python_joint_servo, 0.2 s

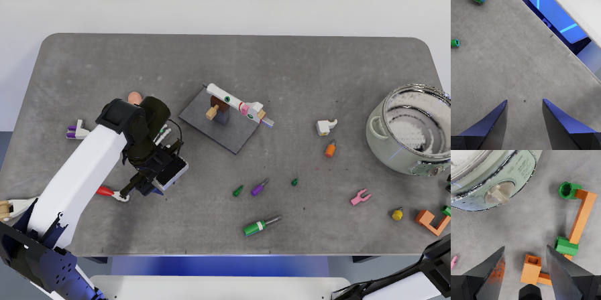R joints -56 106 89 -60 -23 -27, 272 -590 125, 38 5 -92, -41 -89 -21, 36. L joints -27 99 99 -91 16 108, 255 127 197, -18 -23 -96, -73 69 -3, 32. Camera -1 4 928, 43 -2 -90, 0 -100 2
right.servo_j([-0.969, 1.853, 1.550, -1.047, -0.396, -0.468])
right.gripper.move(0.036)
left.servo_j([-0.467, 1.729, 1.727, -1.587, 0.282, 1.883])
left.gripper.move(0.032)

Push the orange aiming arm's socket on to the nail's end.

right.servo_j([-1.035, 1.974, 1.623, -1.009, -0.323, -0.378])
right.gripper.move(0.037)
